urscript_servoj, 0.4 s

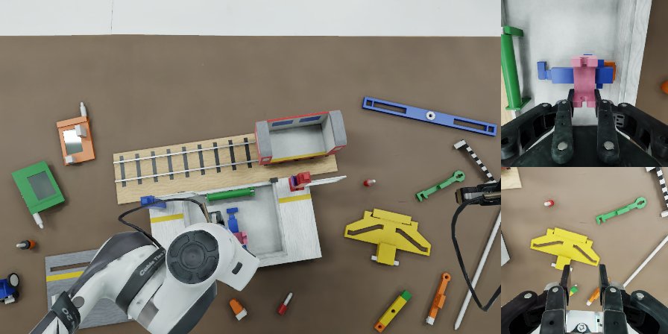R joints 68 -24 -57 -117 -20 102 14, 495 -386 261, 1 0 -100, 7 -100 0, 30. L joints -36 2 -8 -131 -4 136 43, 405 67 59, -1 -5 -100, -99 -17 1, 29. Camera 454 15 873, 15 -1 -99, 0 -100 1
servoj([1.1807, -0.4270, -0.9942, -2.0402, -0.3499, 1.7867, 0.2510]) # right
rq_move(166) # right
servoj([-0.6255, 0.0414, -0.1318, -2.2879, -0.0650, 2.3724, 0.7454]) # left
rq_move(170) # left

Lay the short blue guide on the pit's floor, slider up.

rq_move(167) # right
servoj([-0.6255, 0.0441, -0.1323, -2.2890, -0.0704, 2.4011, 0.7706]) # left
rq_move(253) # left
